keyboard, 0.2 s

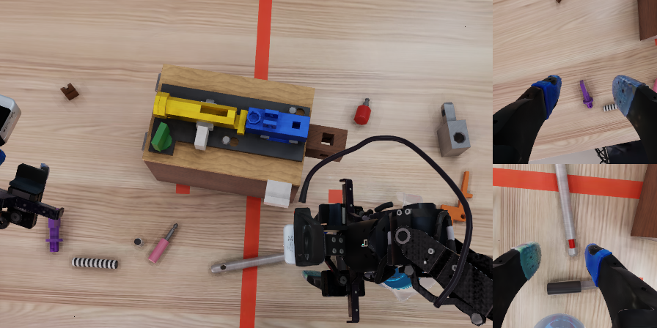R 79 768 69, -50 87 0, 0 0 100, 39. L -252 639 157, 12 88 47, 95 4 -32, 46. Camera 819, 0 97 24, 100 0 0

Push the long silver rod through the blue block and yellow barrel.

R> a7 f12 w3 x6
